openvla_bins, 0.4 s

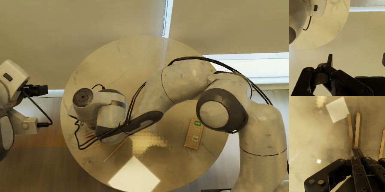R -197 151 1135, 0 43 90, 40 83 -39, 5. L -353 -21 786, -2 -11 99, -100 4 -2, 87. Camera 1117, 0 -42 -91

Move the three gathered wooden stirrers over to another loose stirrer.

128 128 128 128 128 128 0 128 128 128 128 128 128 255
